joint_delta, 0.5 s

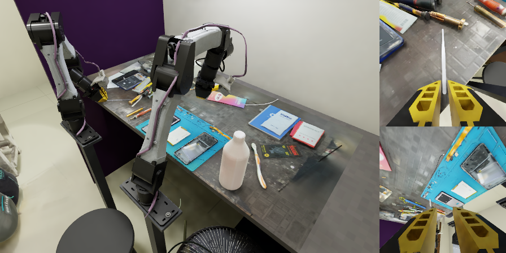R joints 13 119 115 -87 -15 67, 372 -103 158, -8 24 -97, -82 -57 -8, 27. L joints 61 99 43 -46 39 107, 190 360 14, 47 -44 -77, -68 -74 1, 11. Camera -199 -588 621, 56 53 -64, 69 -72 1

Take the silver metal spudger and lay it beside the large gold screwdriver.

R500500500500500500501 L499465526438500499511
